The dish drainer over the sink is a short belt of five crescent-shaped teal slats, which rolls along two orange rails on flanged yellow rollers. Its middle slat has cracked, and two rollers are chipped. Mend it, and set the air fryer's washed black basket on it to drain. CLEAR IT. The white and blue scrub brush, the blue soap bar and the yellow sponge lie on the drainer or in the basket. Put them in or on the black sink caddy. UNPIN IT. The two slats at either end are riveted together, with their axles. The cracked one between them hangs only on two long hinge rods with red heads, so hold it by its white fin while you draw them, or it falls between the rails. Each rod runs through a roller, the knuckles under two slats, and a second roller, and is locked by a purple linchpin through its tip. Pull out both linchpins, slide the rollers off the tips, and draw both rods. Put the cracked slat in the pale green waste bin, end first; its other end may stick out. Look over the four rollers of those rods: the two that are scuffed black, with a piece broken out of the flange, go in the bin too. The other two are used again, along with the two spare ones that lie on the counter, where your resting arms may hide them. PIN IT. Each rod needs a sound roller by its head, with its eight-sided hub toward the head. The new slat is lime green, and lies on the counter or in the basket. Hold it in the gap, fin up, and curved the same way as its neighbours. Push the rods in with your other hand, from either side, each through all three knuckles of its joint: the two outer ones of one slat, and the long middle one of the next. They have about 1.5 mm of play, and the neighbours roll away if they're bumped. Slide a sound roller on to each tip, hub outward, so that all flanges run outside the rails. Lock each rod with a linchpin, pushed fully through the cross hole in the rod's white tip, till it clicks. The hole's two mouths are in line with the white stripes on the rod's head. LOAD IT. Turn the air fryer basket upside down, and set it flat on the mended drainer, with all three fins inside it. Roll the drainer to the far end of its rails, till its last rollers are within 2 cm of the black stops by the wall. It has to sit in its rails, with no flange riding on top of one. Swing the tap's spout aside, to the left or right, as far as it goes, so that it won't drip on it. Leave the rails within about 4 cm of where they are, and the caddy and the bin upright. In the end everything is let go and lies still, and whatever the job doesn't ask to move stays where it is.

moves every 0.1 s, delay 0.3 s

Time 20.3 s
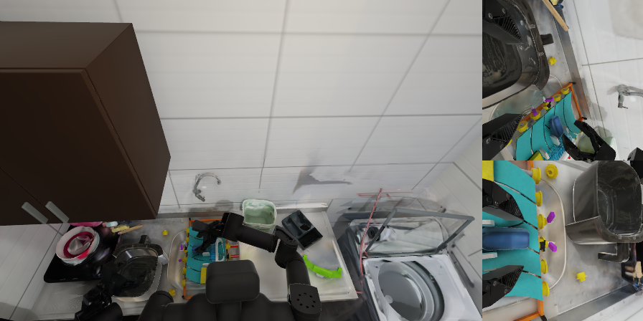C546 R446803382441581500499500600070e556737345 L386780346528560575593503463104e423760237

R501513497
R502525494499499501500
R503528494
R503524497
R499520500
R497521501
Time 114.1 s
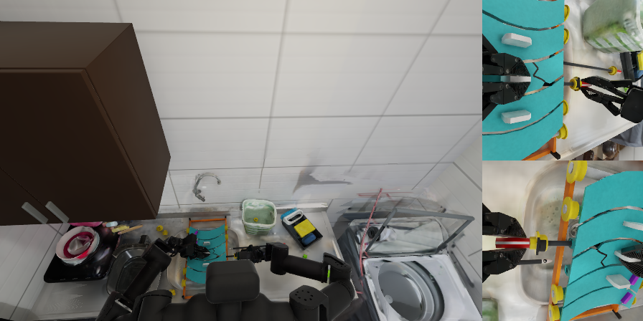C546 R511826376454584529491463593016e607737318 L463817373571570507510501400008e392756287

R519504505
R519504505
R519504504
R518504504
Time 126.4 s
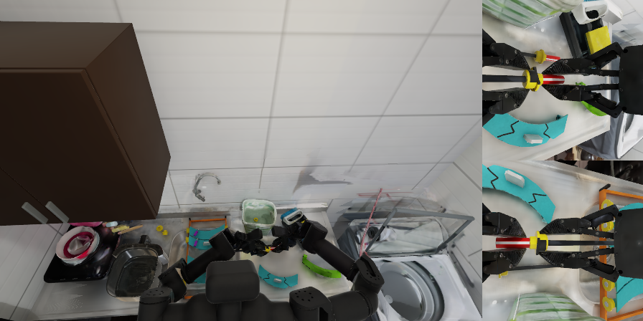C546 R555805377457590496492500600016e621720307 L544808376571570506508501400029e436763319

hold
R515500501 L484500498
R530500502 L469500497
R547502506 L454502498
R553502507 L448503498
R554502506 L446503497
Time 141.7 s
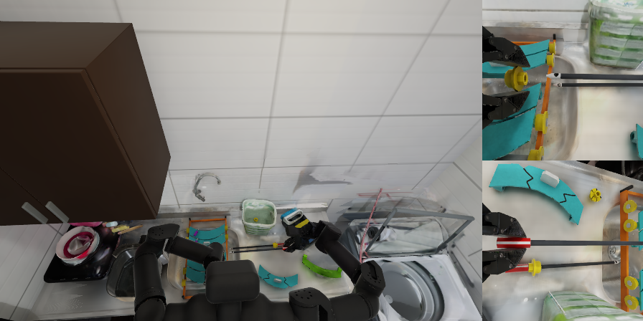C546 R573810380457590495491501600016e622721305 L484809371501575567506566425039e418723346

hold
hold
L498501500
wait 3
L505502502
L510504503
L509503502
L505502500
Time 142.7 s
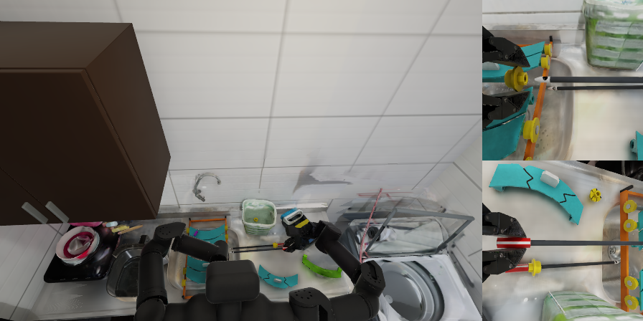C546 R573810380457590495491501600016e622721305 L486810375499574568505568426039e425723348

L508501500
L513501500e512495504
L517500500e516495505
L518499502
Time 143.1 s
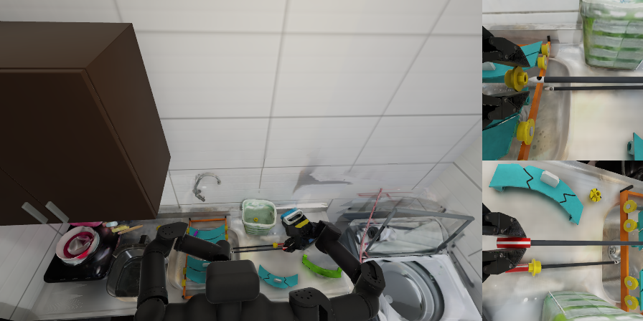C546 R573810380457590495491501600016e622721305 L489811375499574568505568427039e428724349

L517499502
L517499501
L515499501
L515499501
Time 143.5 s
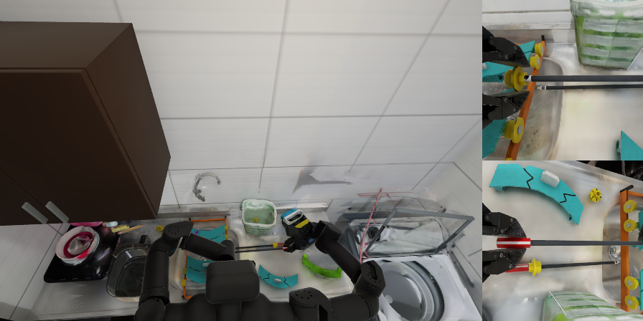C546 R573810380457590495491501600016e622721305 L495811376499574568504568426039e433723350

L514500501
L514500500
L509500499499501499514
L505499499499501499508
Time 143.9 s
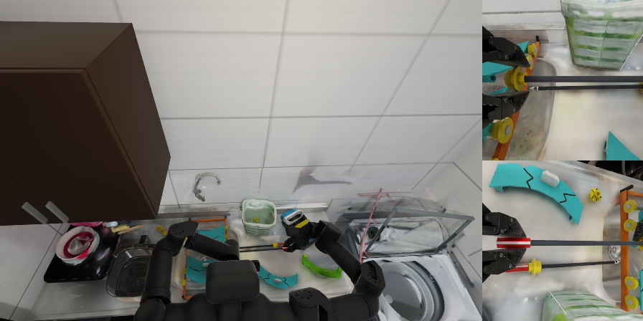C546 R573810380457590495491501600016e622721305 L500811376499573568505568427039e438723350

L502499500500500499507
hold
hold
hold
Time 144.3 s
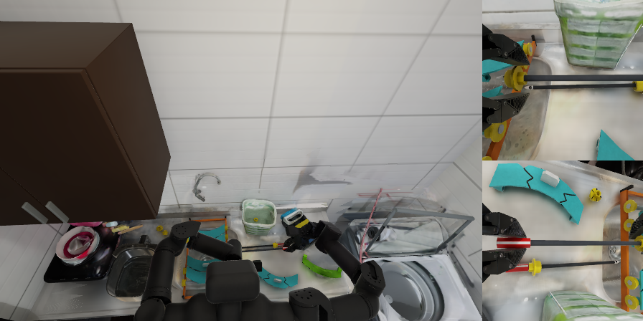C546 R573810380457590495491501600016e622721305 L502811376500574567504567426046e437723350

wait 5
L488500499500504495500
L476501498501508489500
L476502498500506491493
L486503497499504495493
L499500499500505495488
L499501500500504496491
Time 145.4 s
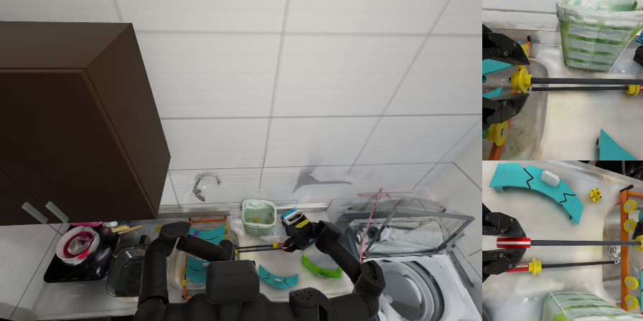C546 R573810380457590495491501600016e622721305 L497811376513573567506567426045e427723349

R491500499 L501501500500503497493
R482500498 L504501500500502498500
R477500498 L520502502501504496500
R477500498 L535502504501507494500
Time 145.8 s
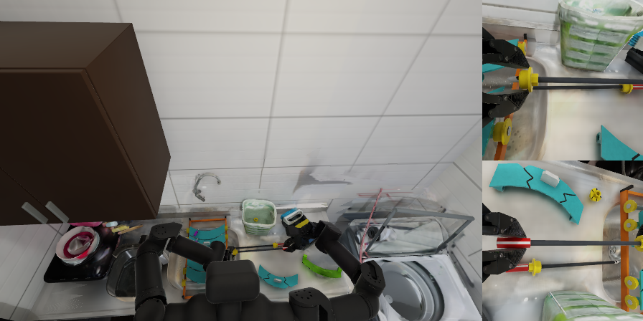C546 R573810380457590495492501600016e622721305 L498811376522571567507567426034e420721347

R477500498 L544502503500508492500
R477500498 L545501503501508492500
R477500498 L545501504501508492500
R477500498 L546503504501508492500e516513499
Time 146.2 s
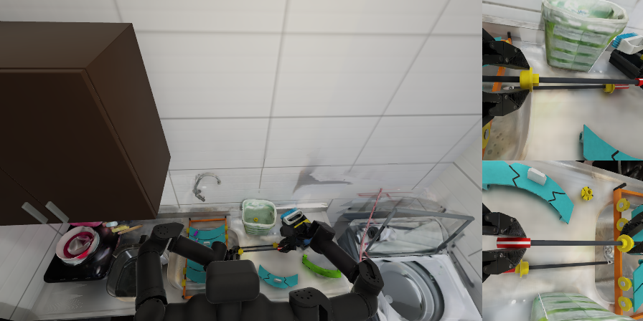C546 R565810379457590495492501600016e621722306 L508811377532569565507567426033e422722348

R486500499 L546503504501508492500e515516498
R494500499 L547503503500507492500
L543502503500507493500
L540501503501507493500
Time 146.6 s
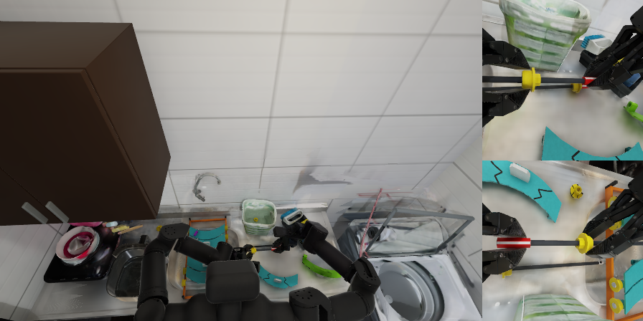C546 R556810378457590495491501600016e620724308 L529811379549562561507568427033e429725348

L521502501500504497508e507511496
L506503500500501500508e501508497
L500502500499499500507
L499502500
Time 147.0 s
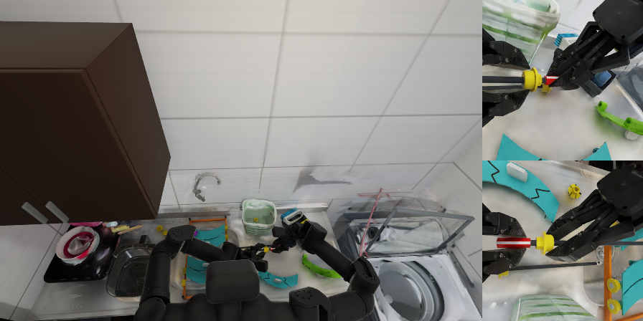C546 R556810378457590495491501600016e620724308 L544811381560556557506567426034e434728348

hold
hold
hold
hold
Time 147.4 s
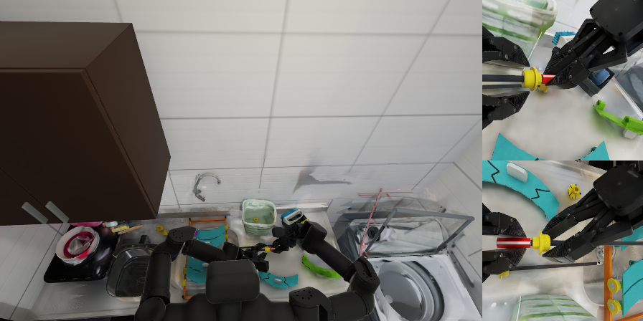C546 R556810378457590495491501600016e620724308 L544812380560557557507567426040e433729347

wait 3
L491488491
L482476483
L478475486499500498500
L475481492498499497500
L458486493494498496500e449492487
L444486490490497494500e432488478
R512497501502500500490 L433486493489495492500
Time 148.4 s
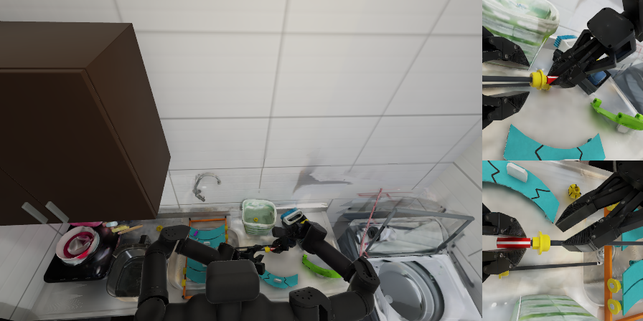C546 R556810378457590495491501600016e620724308 L537805375560557556507565425040e425726347

R524494502 L432486492489495492500
R538494503505500498490 L430487491489494493500
R544496505507500498490 L431485492490494492500
R534509502506501498490 L431486492490494491500
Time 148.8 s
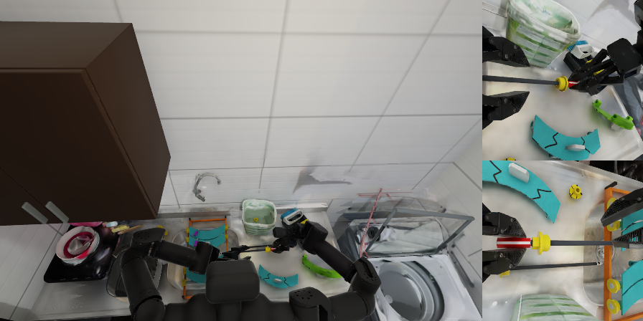C546 R559809378457590497490499600016e621722306 L513799369565559548517550415040e398720335

R522520502505501498490 L429487492490493491500
R508535498504500498490 L430487492490492491500
R506547498505501498490 L431486492491492491500
R501542495504500499490 L430486493492492490500
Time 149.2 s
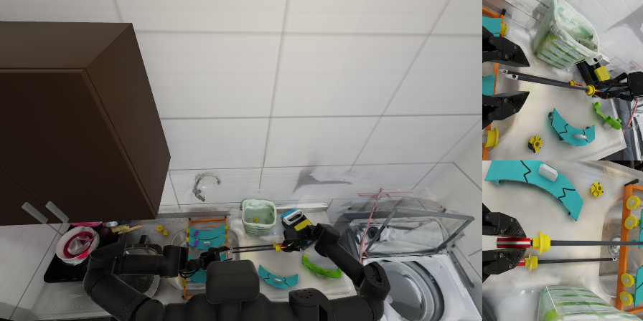C546 R571810380459591505490491599016e624719302 L491794365569558543526536410040e377712314

R501533495502500499490 L429487493491491490500
R500522499e494516498 L430489493491491490500
R501518499e495514498 L434487493492491490500
R501509499500500501516 L445490495494492492500
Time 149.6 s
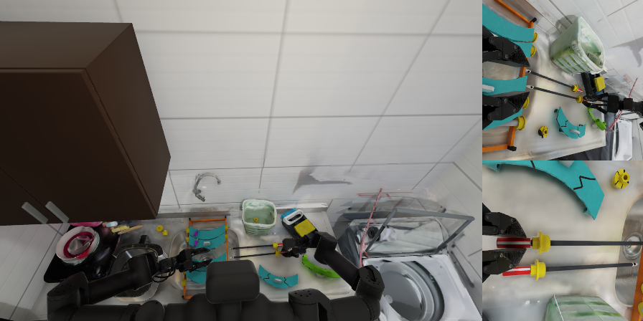C546 R573827380461592512490483598016e622724302 L462788360575553540538515409040e367707281

R501503500501500500516 L457493496496494494500
R501500500501500500514 L477497498498497497500
R501500499500500500506 L491499500
R502500500
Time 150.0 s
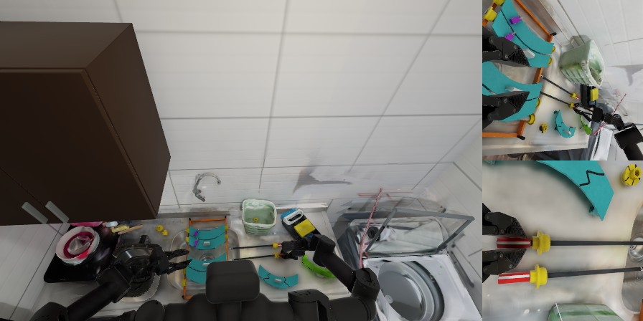C546 R573831380461591512490483598025e621728302 L441783357578547542547500412040e367705265

R502500500
hold
hold
hold
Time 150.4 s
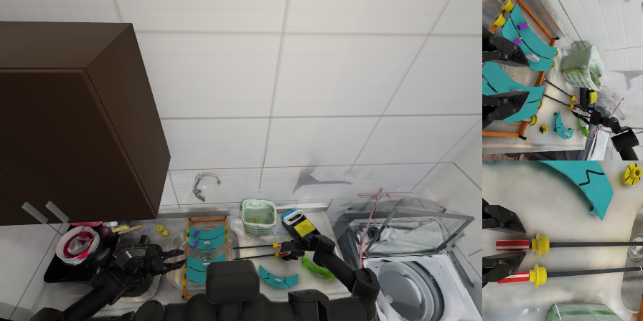C546 R573831380461591512490482598030e621728301 L439783357577547543548500413040e368705262

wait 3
Le503511491
Le507522482
L500498504e510529478
L501496505e512532479
L502500501e515535479
L504503497e518538479
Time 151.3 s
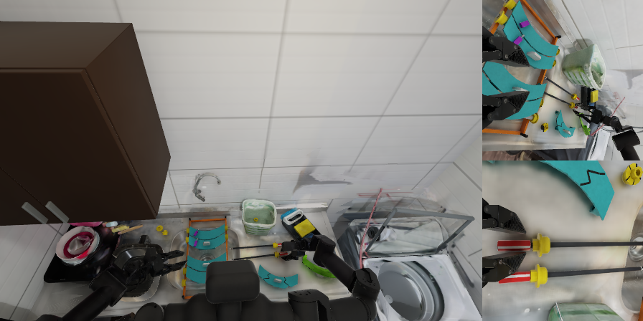C546 R573831380461591512490482598030e621728301 L438783357577548543548500413040e370710257

L505502499e521541480
L505500501e523543483
L505500502e525544485
L505500501e527544487
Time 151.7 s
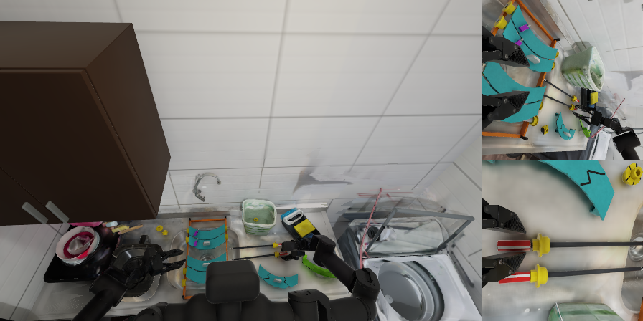C546 R573831380461591512490482598030e621728301 L437783357576548543549501413040e373718251

L505499501e529544489
L504499502e531543492
L503499502e532543494
L503500501e534541497
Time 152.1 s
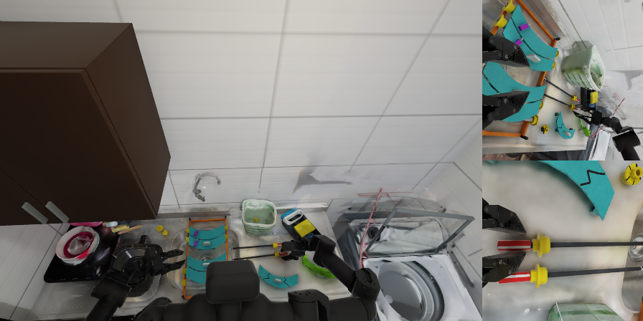C546 R573831380461591512490482598030e621728301 L438783357577548543548500413040e381732246

L503499501e535540499
L502499501e536539502
L502499502e533534503
L502500501
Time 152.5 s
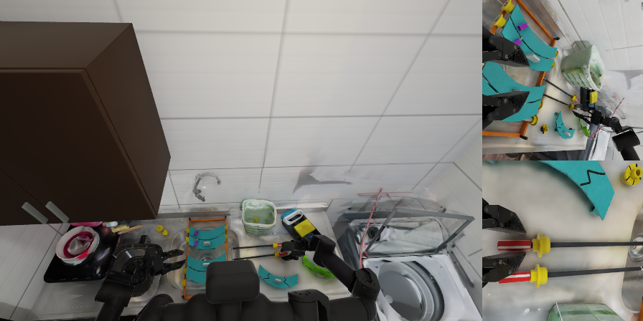C546 R573831380461591512490482598030e621728301 L438783357577548543548500412040e389742244

hold
L500502498
hold
hold
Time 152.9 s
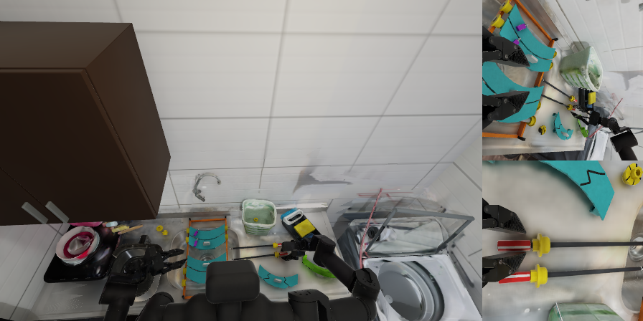C546 R573831380461591512490482598030e621728301 L438783357577547543549500413041e397750244

hold
hold
hold
hold
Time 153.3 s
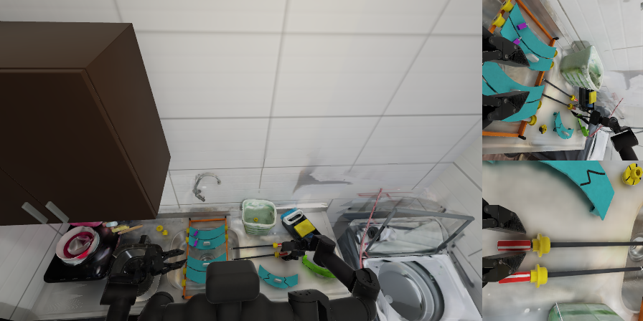C546 R573831380461591512490482598030e621728301 L438783357577547543548500413041e398751244

hold
R501487499500502500500
R501473499
R499474499500504499500
R497483499500507499500
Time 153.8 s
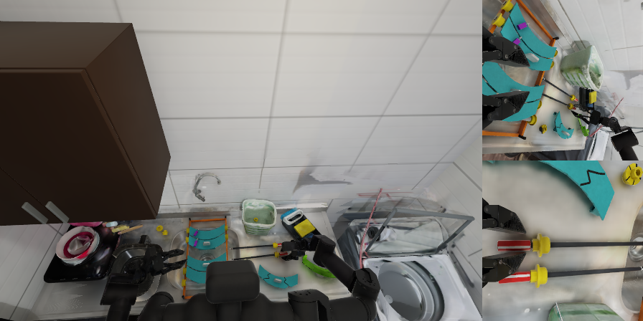C546 R573830380461591512490483598030e621727301 L438783357577547543548500413041e399752244

R491485494499515498500
R488483490498523497500
R480484485497524498500
R478488484497524499500
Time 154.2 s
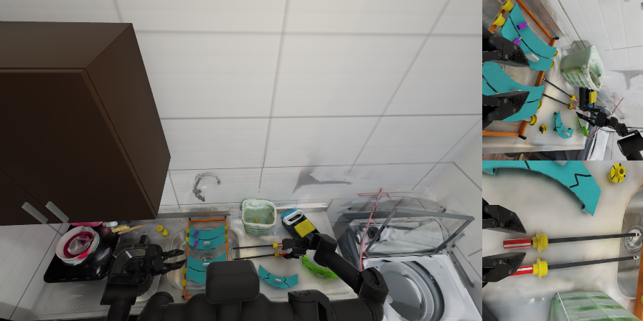C546 R574821379465592517505484599030e624721298 L438783357577547543548500413041e399752244

R476491483497525499500
R475492483497525499500
R473494483497524500500
R473495484497525501500e478550500
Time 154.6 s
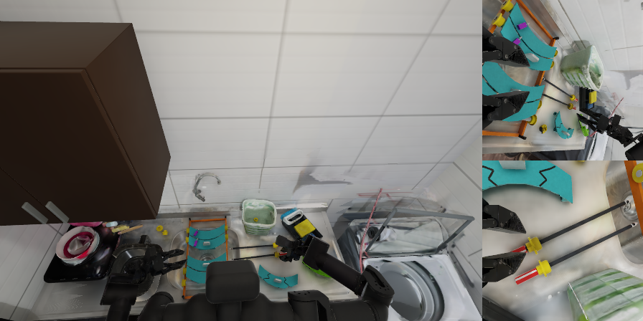C546 R567817373476594524543488590030e624721297 L438783357577547543548500413041e399752244

R473496483496525501506e466566495
R472498481496526502506
R474500482496528501506e471542495
R472500479495532501500e484521496
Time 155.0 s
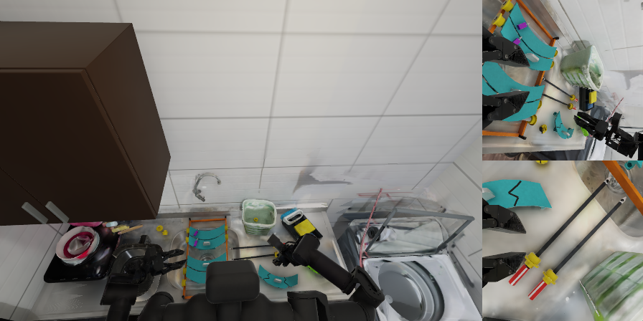C546 R557815366486596526572492569031e618734298 L438783357577547543548500413041e399752244

R473501475493535500500e490514494
R474504469491536500500
R474506467491533500500
R471504470493527501500e496505499
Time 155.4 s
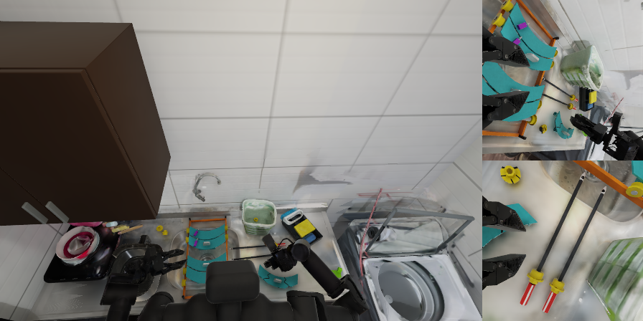C546 R549814362491596528589495546036e610747297 L438783357577547543548500413041e399752244

R471502475495525502505e510483520
R477500479496525500505
R477500479496525500505
R477500480497525500500
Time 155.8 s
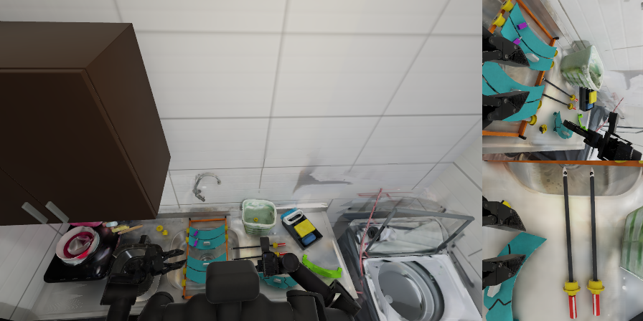C546 R537815351502598518600499495038e607750298 L438783357577547543548500413041e399752244

R478501481497525501500
R478501482498525502500e474485552
R482501485499520502500e473491541
R486501489499516501500
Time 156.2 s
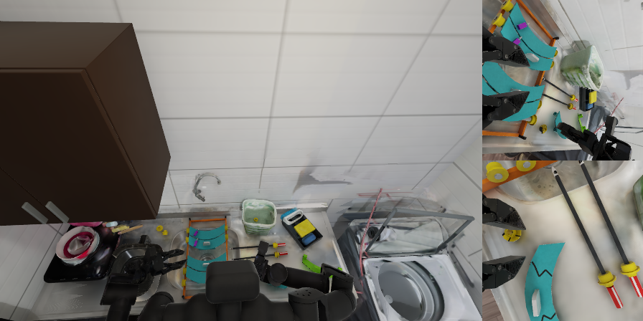C546 R530816344506599511592499462042e607742311 L438783357577547543548500413041e399752244

R492501494499508500500
R495500497
hold
hold
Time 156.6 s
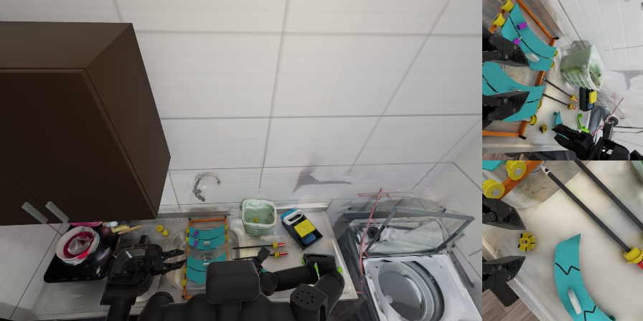C546 R523817339506600507577500437042e598740325 L438783357577547543548500413041e399752244

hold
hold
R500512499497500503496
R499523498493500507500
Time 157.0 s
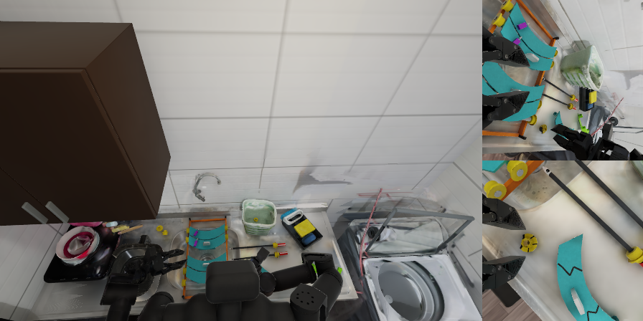C546 R523817339506600507577500437042e598740326 L438783357577547543548500413041e399752244

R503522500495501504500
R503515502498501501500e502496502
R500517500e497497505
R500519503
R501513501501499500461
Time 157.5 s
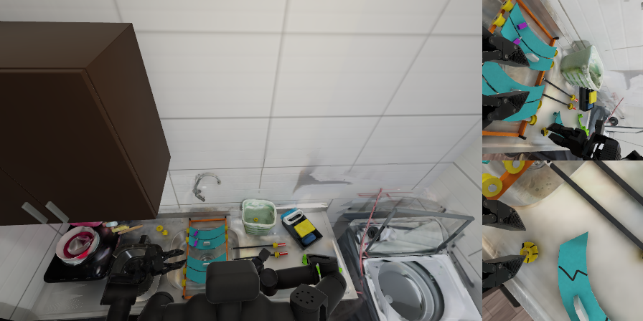C546 R522825338500600500577500436039e600740324 L438783357577547543548500413041e399752244

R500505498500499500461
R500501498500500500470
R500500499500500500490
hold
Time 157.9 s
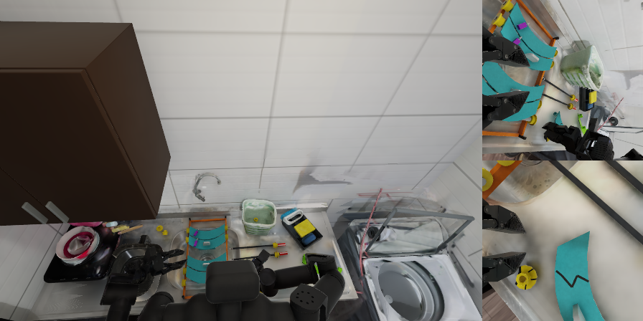C546 R522830339500600501577501437020e599740325 L438783357577547543548500413041e399752244

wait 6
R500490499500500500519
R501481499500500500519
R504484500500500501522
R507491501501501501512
